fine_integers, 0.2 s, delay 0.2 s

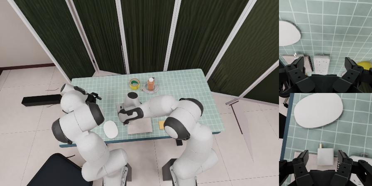R 362 186 92, -14 26 -95, 98 20 -9, 62. L 480 388 157, 4 -57 -82, 100 9 -1, 85. Camera -98 39 1238, 53 2 -85, -1 -100 -3
36170,18586,9158,-18238,-22008,-1676,6218,48028,38794,15659,17839,19500,-5644,8455

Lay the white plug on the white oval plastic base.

36639,17425,9220,-20990,-23386,25,8471,48031,38796,15657,17836,19496,-5642,8482
